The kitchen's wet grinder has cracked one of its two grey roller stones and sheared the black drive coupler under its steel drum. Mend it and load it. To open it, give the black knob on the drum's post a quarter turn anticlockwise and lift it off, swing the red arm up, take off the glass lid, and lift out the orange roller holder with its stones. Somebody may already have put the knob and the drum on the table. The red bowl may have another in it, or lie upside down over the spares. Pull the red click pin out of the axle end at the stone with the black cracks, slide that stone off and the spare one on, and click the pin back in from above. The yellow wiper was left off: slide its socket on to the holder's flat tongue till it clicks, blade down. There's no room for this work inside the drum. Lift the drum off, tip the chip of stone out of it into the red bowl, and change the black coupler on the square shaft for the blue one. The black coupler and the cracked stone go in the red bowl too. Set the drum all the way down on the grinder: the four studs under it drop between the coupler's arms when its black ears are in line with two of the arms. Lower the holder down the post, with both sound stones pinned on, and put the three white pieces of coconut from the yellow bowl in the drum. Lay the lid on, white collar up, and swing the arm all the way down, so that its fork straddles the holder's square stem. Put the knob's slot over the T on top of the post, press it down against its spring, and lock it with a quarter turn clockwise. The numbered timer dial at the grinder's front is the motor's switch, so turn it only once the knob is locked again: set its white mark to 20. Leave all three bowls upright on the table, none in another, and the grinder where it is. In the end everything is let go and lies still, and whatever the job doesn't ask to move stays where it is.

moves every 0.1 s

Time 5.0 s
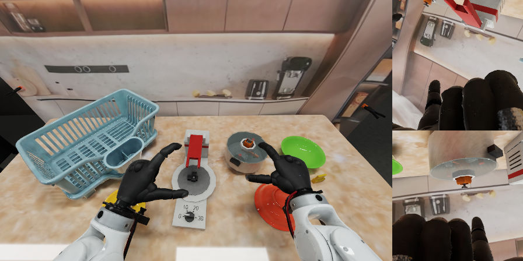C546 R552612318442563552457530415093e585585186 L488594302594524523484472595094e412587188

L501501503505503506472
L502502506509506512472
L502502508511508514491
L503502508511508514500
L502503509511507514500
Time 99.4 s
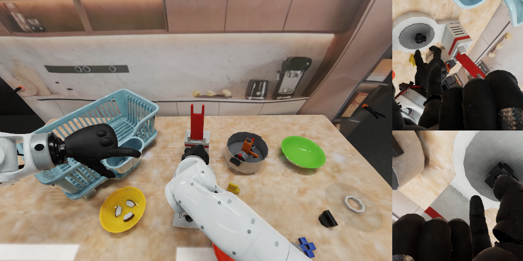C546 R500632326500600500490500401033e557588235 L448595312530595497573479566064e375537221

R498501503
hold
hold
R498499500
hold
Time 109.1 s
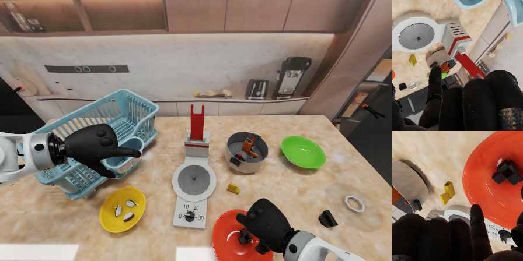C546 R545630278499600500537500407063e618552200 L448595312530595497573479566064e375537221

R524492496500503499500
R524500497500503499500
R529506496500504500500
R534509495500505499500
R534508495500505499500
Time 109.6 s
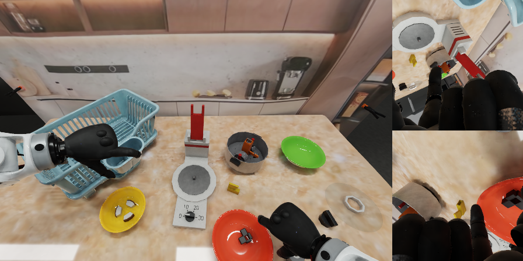C546 R559630275499600500530500405063e623537202 L448595312530595497573479566064e375537221

R535508495500504499500
R535507496500504499500
R535506495500505499500
R534505494500505498500
R531505493499504498500
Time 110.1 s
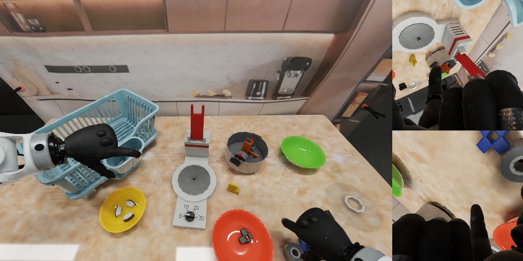C546 R575633273499600500522501402063e624524206 L448595312530595497573479566064e375537221

R521503496
R516506497
R514509497500502500500
R513510497
R509508498
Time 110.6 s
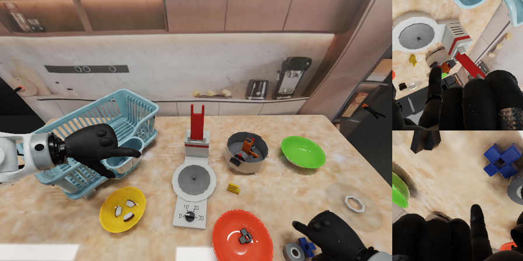C546 R583636272500600500520500402063e624522208 L448595312530595497573479566064e375537221

R507506498500501500500
R507506498
R506506498500502500500
R506506498
R506505498
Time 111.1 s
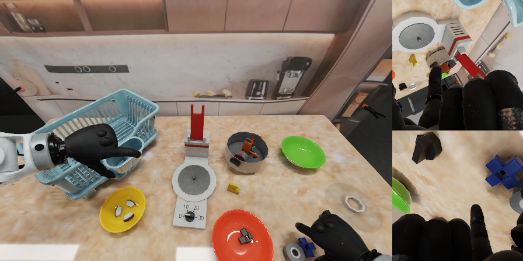C546 R586638272500600501518501402063e624524207 L448595312530595497573479566064e375537221

R504504499
R501502499
hold
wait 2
R500504499500501500500
R500507499500502500500
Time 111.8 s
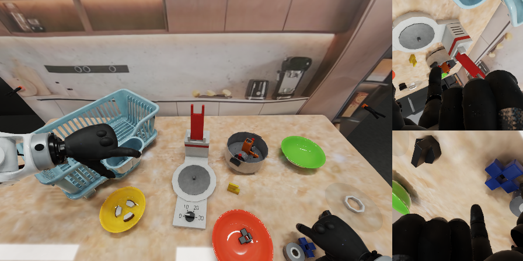C546 R587640271499600500517500402063e624525206 L448595312530595497573479566064e375537221

R501508499500503500500
R501507500
R501507500500502499500
R501507500
R501504501500502500500
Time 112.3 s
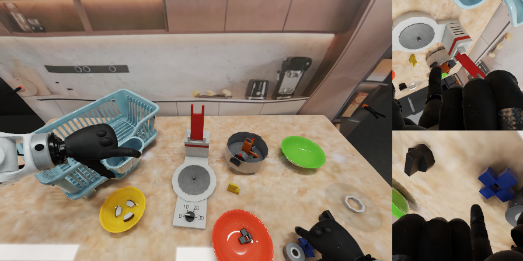C546 R587644270500600499514499401063e624530203 L448595312530595497573479566064e375537221

R501504502
R500506503
R500507503
R501506502
R501506502
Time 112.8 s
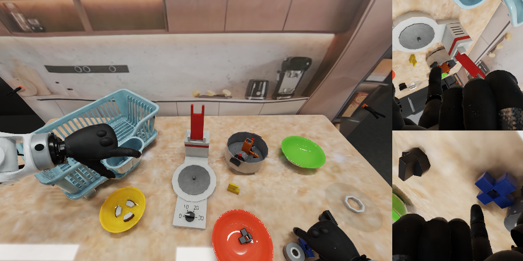C546 R587647270500600499513499401063e624533202 L448595312530595497573479566064e375537221

R501506502
R501503502
hold
hold
hold
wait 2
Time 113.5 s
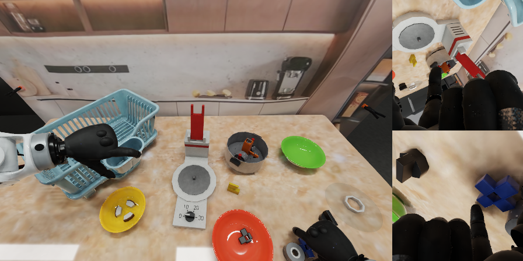C546 R587648271500600500513500401064e623535201 L448595312530595497573479566064e375537221

R500500500500500500461
R500500500500500500461
R500500500500500500484
R500500500500500500484
R500500500500500500484
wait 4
R500487500
R500475500
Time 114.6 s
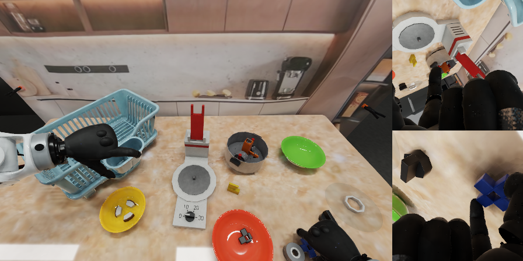C546 R588645271500600499512499401046e624533202 L448595312530595497573479566064e375537221

R485468509501500500490
R471468515501501501490
R465476520501502502490
R467486522501502501490
R467490521501503501490
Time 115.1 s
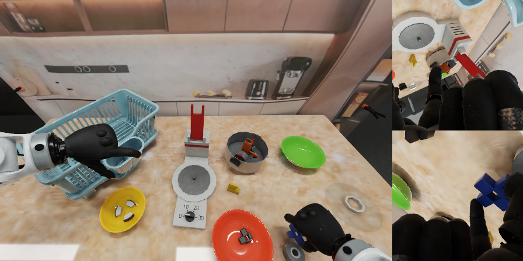C546 R577635277501600499509499400046e624533203 L448595312530595497573479566064e375537221

R467490522502503501490
R466490522502503502490
R467491521501503502490
R467493520
R467493520501502502490
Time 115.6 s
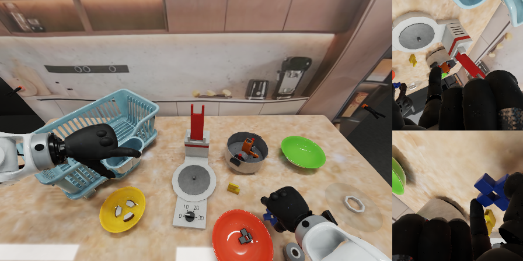C546 R559631288500600500504500400046e616556201 L448595312530595497573479566064e375537221

R469494519501503501490
R468496519501503501490
R467497520501503501490
R468497520
R468497519500502501490
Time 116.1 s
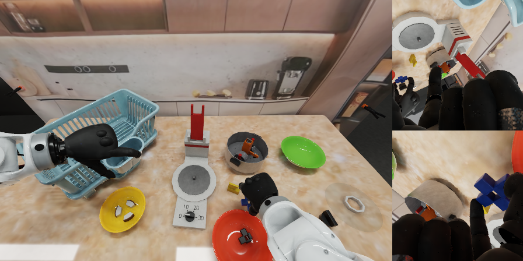C546 R545629297500600501499501400046e605572208 L448595312530595497573479566064e375537221

R468498519500503501490
R468499519500502501490
R469500519500502501490
R469500520500503501490
R469500519501503501490
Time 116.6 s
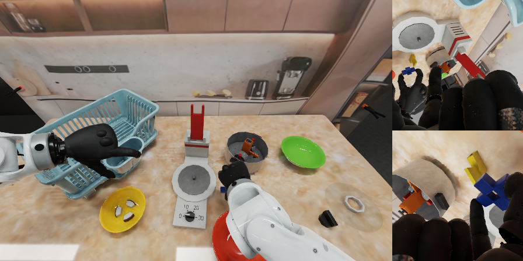C546 R530629307499600501494501400046e590583219 L448595312530595497573479566064e375537221

R469500519
R469501519500502500490
R470500519500503500490
R469500519500503500490
R470500518500503500490
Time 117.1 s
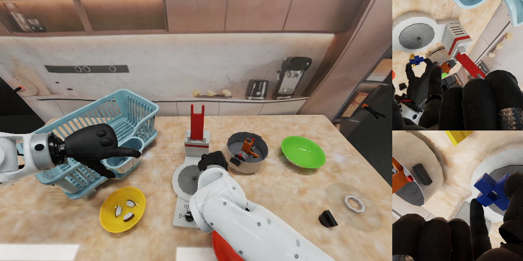C546 R512629318498600502488502401046e572587230 L448595312530595497573479566064e375537221

R474500517
R482501512
R489506508500501500490e483502503
R491510506e485502500
R493512504
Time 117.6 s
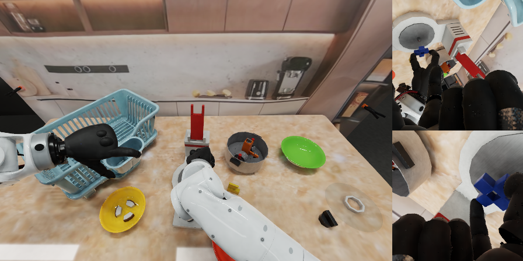C546 R504631323498600502487502401046e562588234 L448595312530595497573479566064e375537221

R495510504500501500490
R495507503
R495506503
R495506503
R496506503500501500490
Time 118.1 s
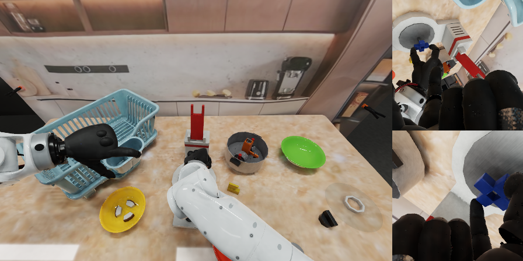C546 R502635325498600502485502401046e559588235 L448595312530595497573479566064e375537221

R496506502
R497503501
hold
hold
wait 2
R498501501
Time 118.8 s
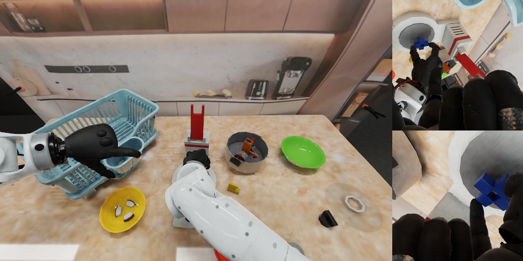C546 R501636325498600502485502401046e557588235 L448595312530595497573479566064e375537221

R498503501
R499505501
R500507500
R500508499
R500509499
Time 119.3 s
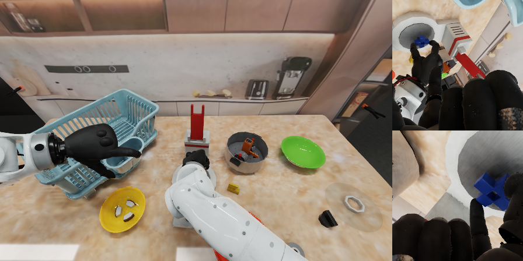C546 R501638326498600504485503401046e556588235 L448595312530595497573479566064e375537221

R500510498
R500500500500500500490
R500500500
hold
hold
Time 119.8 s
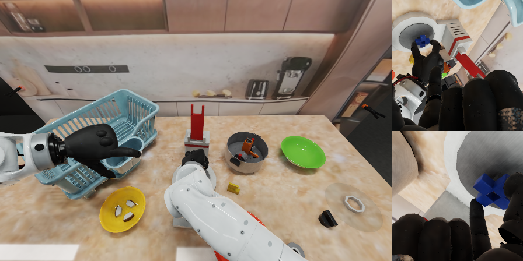C546 R500638327498600504485504401046e556588236 L448595312530595497573479566064e375537221

hold
R500496499
R500491499
R502490504
R505494507
R506497507
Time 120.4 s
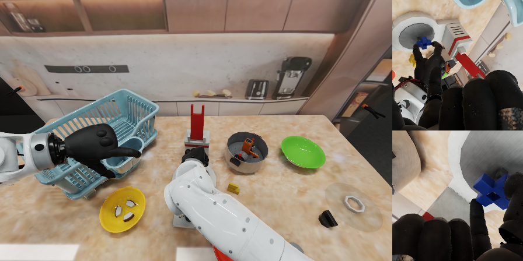C546 R500635328498600504486503401046e556587237 L448595312530595497573479566064e375537221

R506498507499501500490
R507498507
R507497508
R504498505
R503499503
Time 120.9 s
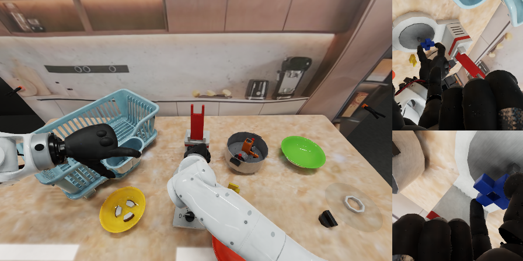C546 R502635330498600503485502401046e556586238 L448595312530595497573479566064e375537221

R502500501
R502500501
R502500501
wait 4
R499500497499500501490
R499501494499499502490
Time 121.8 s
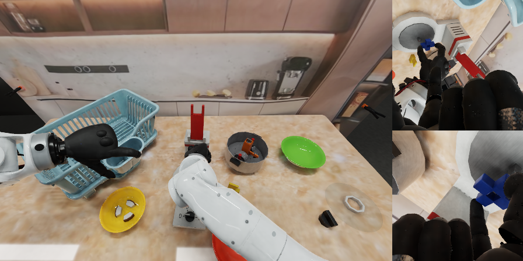C546 R502635330497600502485502401046e557586238 L448595312530595497573479566064e375537221

R498501492500499502490
R498502492500500502490
R497501493500500503490
R498501493500500503490
R499501492500500503490
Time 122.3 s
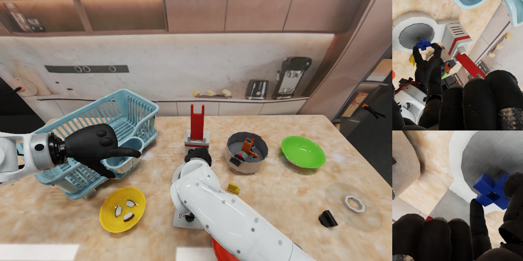C546 R501635326493600502485501401046e558588235 L448595312530595497573479566064e375537221

R498504495
R499507498
R500508499
R499508498
R498508499
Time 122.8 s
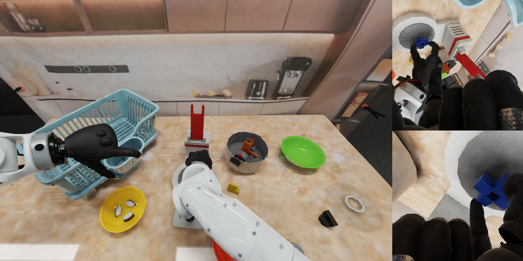C546 R502638326491600502485501401046e559588234 L448595312530595497573479566064e375537221

R498508499
R499509498
R500500500500500500490
R500500500
hold
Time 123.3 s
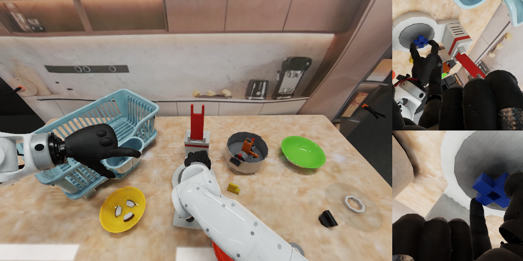C546 R501639326491600503486501401045e558588234 L448595312530595497573479566064e375537221

hold
hold
R500494500
R500488500
R500489505
R502494508
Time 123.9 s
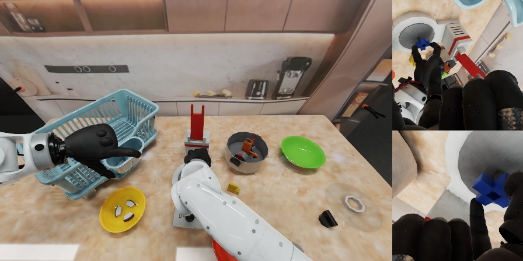C546 R501636327491600503486501401045e559588235 L448595312530595497573479566064e375537221

R503497508
R503498507
R503498507
R502498507
R501498505
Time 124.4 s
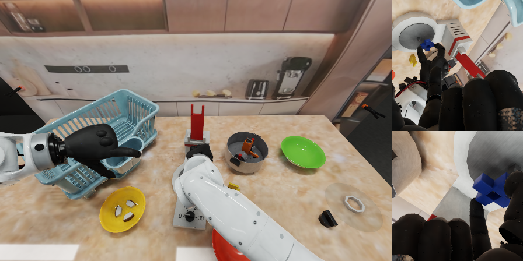C546 R503635330491600503486501401045e559587236 L448595312530595497573479566064e375537221

R500498502
hold
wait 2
R498500497
R497500495500500502490
R496502493500500503490
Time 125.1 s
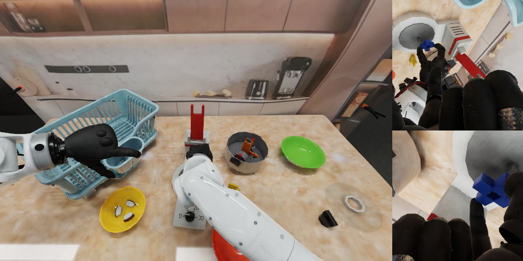C546 R502634330489599503486501401045e559587236 L448595312530595497573479566064e375537221

R498502492500500503490
R499502492500500503490
R498502493500500503490
R498502493500500503490
R498502494500500503490
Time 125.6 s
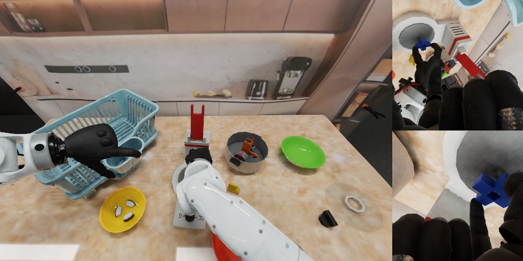C546 R500635326484599503486501401045e560589233 L448595312530595497573479566064e375537221

R500504496
R501506498
R501508499
R501510499
R501510499
